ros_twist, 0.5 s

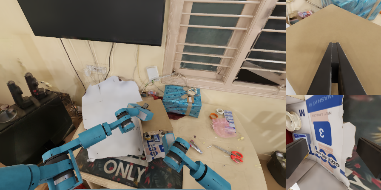R 434 -132 72, 36 6 -93, -92 -15 -36, 72. L 672 -36 152, 61 -47 -64, -62 -79 0, 0. Base. Camera 60 -1 831, 75 0 -66, 0 -100 0

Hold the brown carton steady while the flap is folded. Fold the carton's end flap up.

right_twist: {linear: {x: -0.027, y: -0.006, z: 0.033}, angular: {x: 0.02, y: -0.16, z: 0.01}}
right_gripper: {position: 0.072}
left_twist: {linear: {x: 0.000, y: 0.000, z: 0.000}, angular: {x: 0.00, y: 0.00, z: 0.00}}
left_gripper: {position: 0.000}
cmd_vel: {linear: {x: 0.000, y: 0.000}, angular: {z: 0.000}}
